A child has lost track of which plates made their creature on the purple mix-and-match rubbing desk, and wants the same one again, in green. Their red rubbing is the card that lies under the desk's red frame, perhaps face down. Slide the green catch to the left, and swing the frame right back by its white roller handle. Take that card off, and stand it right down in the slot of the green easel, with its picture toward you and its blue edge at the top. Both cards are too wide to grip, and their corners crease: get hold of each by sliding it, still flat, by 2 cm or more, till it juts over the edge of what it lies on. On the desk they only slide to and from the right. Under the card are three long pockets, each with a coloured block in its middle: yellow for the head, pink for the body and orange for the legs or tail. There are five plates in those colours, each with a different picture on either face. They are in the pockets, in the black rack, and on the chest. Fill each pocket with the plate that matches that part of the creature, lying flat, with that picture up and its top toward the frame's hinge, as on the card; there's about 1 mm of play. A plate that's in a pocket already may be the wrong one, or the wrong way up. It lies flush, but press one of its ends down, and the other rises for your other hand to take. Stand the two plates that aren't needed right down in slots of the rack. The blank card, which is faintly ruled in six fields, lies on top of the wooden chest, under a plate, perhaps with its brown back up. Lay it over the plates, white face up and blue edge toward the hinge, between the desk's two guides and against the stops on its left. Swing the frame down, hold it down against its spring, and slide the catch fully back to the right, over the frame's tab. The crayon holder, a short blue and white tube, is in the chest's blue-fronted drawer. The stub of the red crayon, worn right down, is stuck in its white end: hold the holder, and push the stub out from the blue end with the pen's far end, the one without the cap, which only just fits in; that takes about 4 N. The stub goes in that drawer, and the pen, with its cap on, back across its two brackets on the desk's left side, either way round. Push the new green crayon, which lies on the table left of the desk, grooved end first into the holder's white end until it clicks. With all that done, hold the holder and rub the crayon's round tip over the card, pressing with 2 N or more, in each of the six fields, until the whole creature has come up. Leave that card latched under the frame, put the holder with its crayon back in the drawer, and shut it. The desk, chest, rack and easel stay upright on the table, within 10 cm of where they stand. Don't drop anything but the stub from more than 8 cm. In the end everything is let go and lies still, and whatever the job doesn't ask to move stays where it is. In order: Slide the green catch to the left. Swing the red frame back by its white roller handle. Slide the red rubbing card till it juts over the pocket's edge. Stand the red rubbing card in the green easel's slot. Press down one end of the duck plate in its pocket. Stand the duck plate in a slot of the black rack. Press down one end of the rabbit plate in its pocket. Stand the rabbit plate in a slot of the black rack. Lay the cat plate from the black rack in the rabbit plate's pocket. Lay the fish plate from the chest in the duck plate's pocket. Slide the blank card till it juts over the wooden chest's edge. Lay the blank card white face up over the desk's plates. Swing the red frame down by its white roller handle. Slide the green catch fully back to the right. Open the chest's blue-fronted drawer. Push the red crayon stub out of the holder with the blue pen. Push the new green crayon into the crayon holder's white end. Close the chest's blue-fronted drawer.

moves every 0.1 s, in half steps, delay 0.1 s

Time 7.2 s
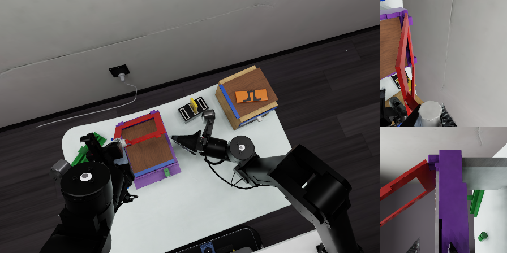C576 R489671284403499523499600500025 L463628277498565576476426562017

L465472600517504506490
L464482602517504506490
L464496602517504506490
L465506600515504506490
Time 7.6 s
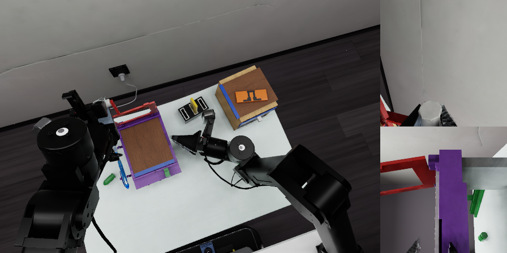C576 R489671284403499523499600500025 L455623298495554584480417553017

L473512577511504504490
L481512555509502504490
L495506526
L500502506
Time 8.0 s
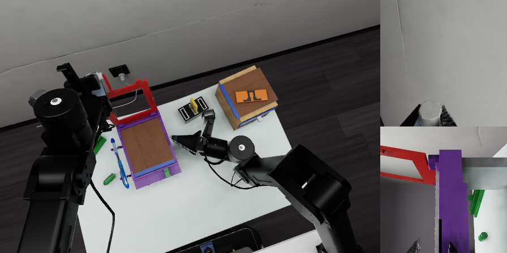C576 R489671284403499523499600500025 L450625312494547588483413545017

L501500498498502499527
L501498498498502499527
L503488475498502499519
L502472454
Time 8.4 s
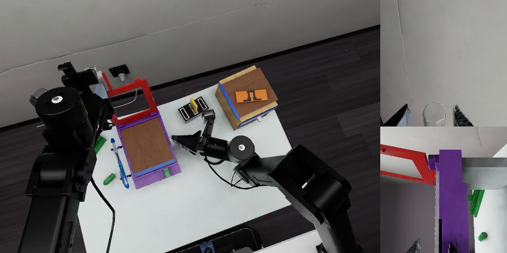C576 R489671284403499523499600500025 L450627312494548588483413546041

L487468437500502500500
L470472431501504503500
L483510427490512520495
L504534427482522536495
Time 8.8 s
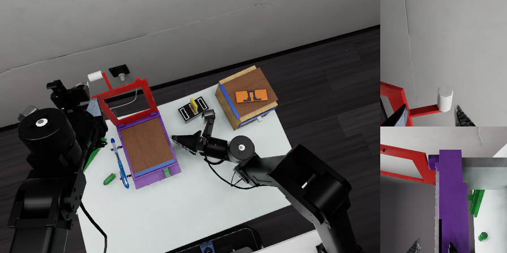C576 R489671284403499523499600500025 L446624300494550586485414549042

L527560418471536555485
L534578410464542568487
L529588412460550573479
L523590421457554574485
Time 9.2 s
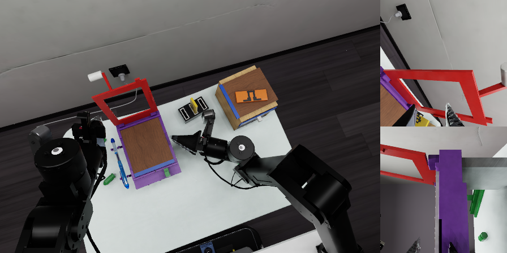C576 R489671284403499523499600500025 L450637285494564577524426563023

L518590436455560573487
L515588448456564571493
L508590462456566567491
L504594472453566563495
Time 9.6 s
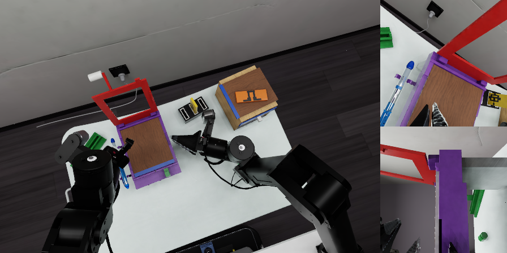C576 R489671284403499523499600500025 L454654274490579561572464559002

L502582484462552550500
L505566493474540535500
L503542499489522519500
L501530503496510509500
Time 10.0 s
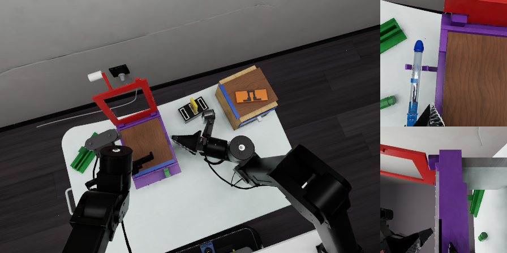C576 R489671284403499523499600500025 L456669271484587546593497538000

L499514502
L498504499
hold
hold
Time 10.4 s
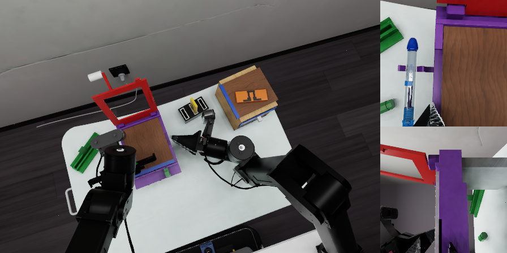C576 R489671284403499523499600500025 L456672271483587546594499535000

hold
L511498498499504502500
L527498497500506500500
L543498495500510500500
L549498495501512498500
L549498495501512496500
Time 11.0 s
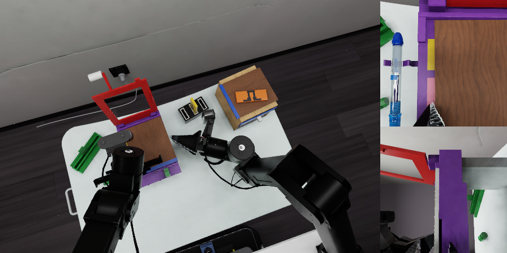C576 R489671284403499523499600500025 L461672271484587547595500531000

L547498494500512496500
L524482498504506495500
L501468503506500496500
L489462507508496496500
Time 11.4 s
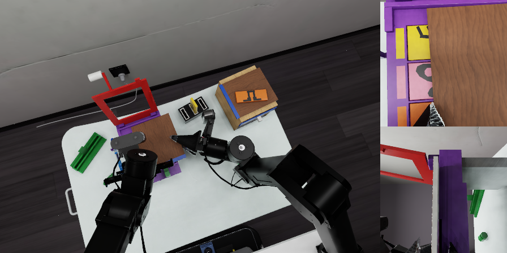C576 R489671284403499523499600500025 L467671270488586549597499526000

L488466504508496496500
L493480502
L497488501
hold
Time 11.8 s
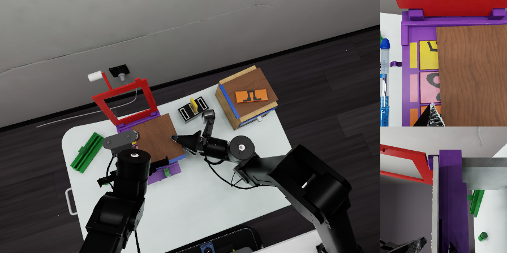C576 R489671284403499523499600500025 L465666271487584552596497528000

hold
hold
hold
hold
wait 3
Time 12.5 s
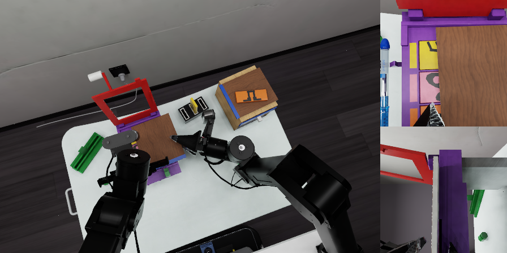C576 R488671284403499523499600500025 L465666271488584552596496528000

hold
R497500501
R494502504498498499500
R494502504
R497504501
R500504500499498497476 L482480485501498498514
R498504499499498497476 L463460467502494494506
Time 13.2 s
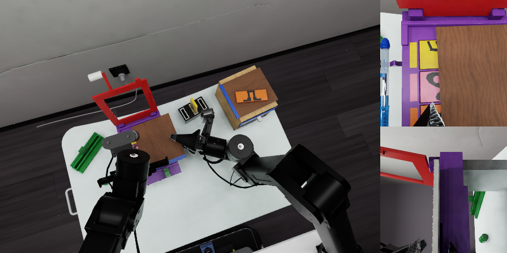C576 R488671285403499523499600500019 L465665271488584552596496528001

R499502497501498498488 L462440464508470469506
L467436468511448442500
R506474500 L478434473513434426514
R514448503498498499500 L484434475511428419512
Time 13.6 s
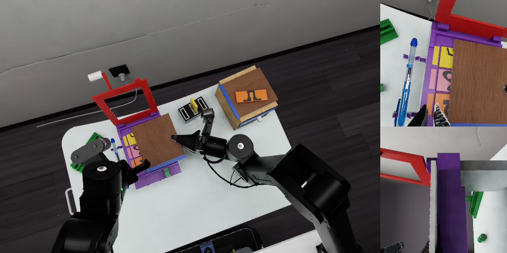C576 R488672285403500523500600500004 L458652266496582557584472547010

R491418495480498497498 L486434475508428416515
R466406487462500494498 L486432475509428414510
R430408471435504486498 L488432481508434416508
R409416464416508479498 L487436482505440419500
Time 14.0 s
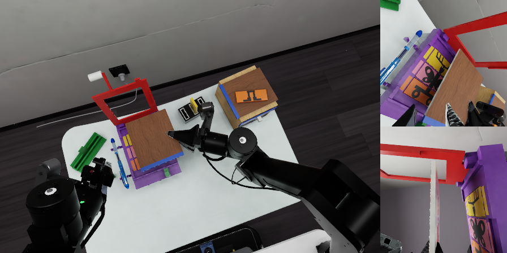C576 R485656284403506522502599485004 L454638261509576564531437571028

R403442463410514473498 L490456486502456439500
R408466465413516469498 L497468490499470457500
R435496473431516472498 L499486497500484477500
R458506482453514478498 L502498501500494489500
